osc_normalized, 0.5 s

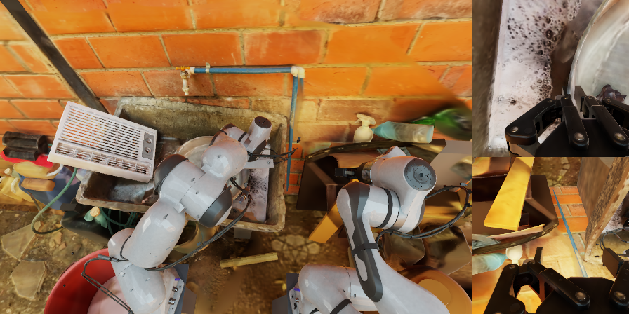R 349 -363 406, 48 0 -87, 1 100 1, 89. L 537 -7 79, -1 14 -99, -20 97 13, 15. Camera -109 21 1187, 53 2 -85, 7 -100 2

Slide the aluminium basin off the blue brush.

[0.000, 0.000, 0.000, 0.000, 0.000, 0.000, -1.00, -0.049, 0.239, 0.059, -0.084, -0.024, 0.002, 1.00]
